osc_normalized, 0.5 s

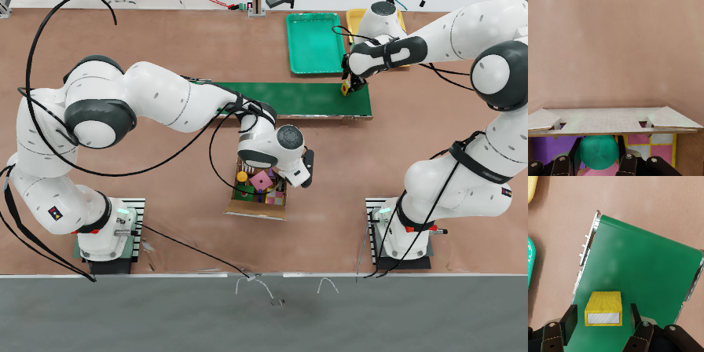R 499 -360 123, 0 0 -100, -94 -33 0, 60. L 122 -88 73, 0 0 -100, -99 13 0, 40. Camera -224 -12 1124, 33 -2 -95, -1 -100 1

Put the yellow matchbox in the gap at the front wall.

[0.000, 0.000, 0.000, 0.000, 0.000, 0.000, 0.12, 0.000, 0.006, -0.006, 0.000, 0.000, 0.000, -0.15]
